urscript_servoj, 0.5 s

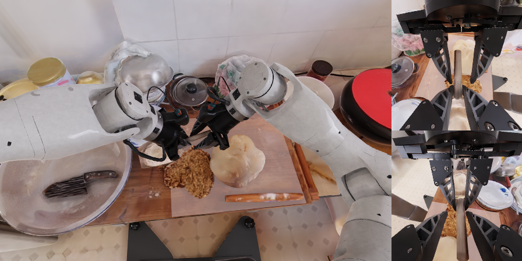R joints -28 -44 34 -98 22 34 78, 388 -38 207, -14 65 -75, 98 19 -1, 40. L joints 140 58 -135 -110 -95 26 -21, 391 -8 208, 10 -52 -85, -98 -18 -1, 15. Camera 95 -7 781, 50 -5 -87, -10 -100 0
servoj([-0.4873, -0.7710, 0.5967, -1.7077, 0.3858, 0.5867, 1.3649]) # right
rq_move(131) # right
servoj([2.4407, 1.0055, -2.3508, -1.9223, -1.6547, 0.4588, -0.3639]) # left
rq_move(208) # left

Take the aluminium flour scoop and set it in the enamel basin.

servoj([-0.3668, -0.7418, 0.5618, -1.6263, 0.4028, 0.4893, 1.4658]) # right
rq_move(130) # right
servoj([2.3914, 0.8766, -2.2375, -1.8864, -1.4404, 0.3753, -0.5892]) # left
rq_move(255) # left
